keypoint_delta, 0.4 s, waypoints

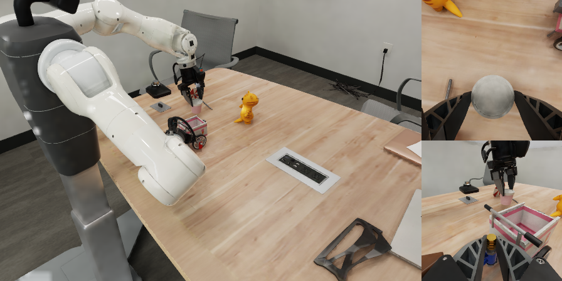R -125 670 978, 0 32 95, 100 -1 1, 12. L -68 672 1235, 19 97 -15, -64 0 -77, 55. Camera 752, 0 58 81, 100 0 0

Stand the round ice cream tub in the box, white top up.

R500500500511500500488500500 L509422395498499527463499439
